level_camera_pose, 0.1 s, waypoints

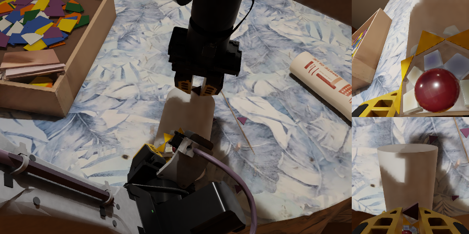R 37 385 357, -8 99 7, 98 9 -18, 14. L -30 471 283, -13 32 94, 79 60 -10, 14. Camera 546, 1 79 61, 100 -1 0
R509596339492599507598509482014 L492618321487532594579560490014

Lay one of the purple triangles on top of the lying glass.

R504604342495600504598505482000 L493620322486534593579560490000
